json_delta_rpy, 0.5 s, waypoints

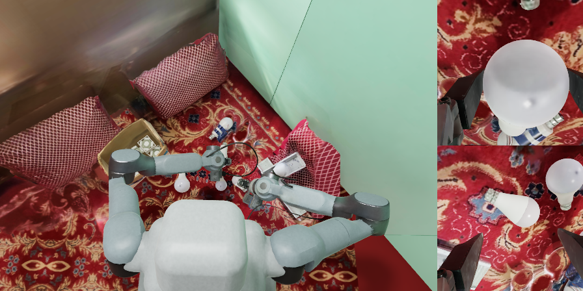R 278 -161 146, 20 19 -96, 28 93 24, 71. L 403 -39 92, 21 -13 -97, 0 99 -13, 69. Camera 53 -20 1524, 29 0 -96, 4 -100 1

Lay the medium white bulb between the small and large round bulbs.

{"right": {"position": {"x": -0.1, "y": 0.0, "z": 0.0}, "rotation": {"roll": 0.0, "pitch": 0.1, "yaw": 0.0}}, "left": {"position": {"x": -111.0, "y": 84.0, "z": -20.6}, "rotation": {"roll": 6.3, "pitch": -1.0, "yaw": 11.2}, "grip": 0.57}}
